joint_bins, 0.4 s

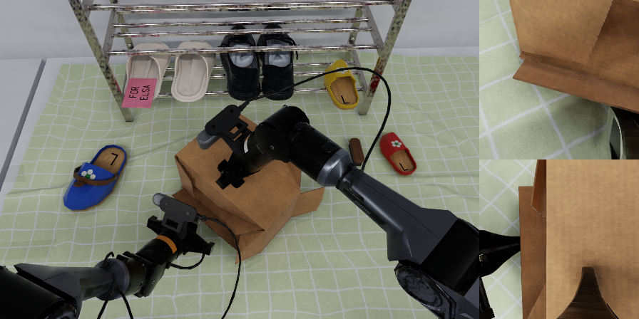R joints 41 119 -111 3 62 -6, 384 47 162, 28 29 -92, 72 -69 0, 50. L joints -27 99 -26 0 -31 0, 330 138 31, 69 -35 -64, -45 -89 0, 0. Camera 6 50 777, 54 -2 -84, -3 -100 0

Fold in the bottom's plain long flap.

128 128 128 128 128 128 128 126 125 129 126 127 130 1
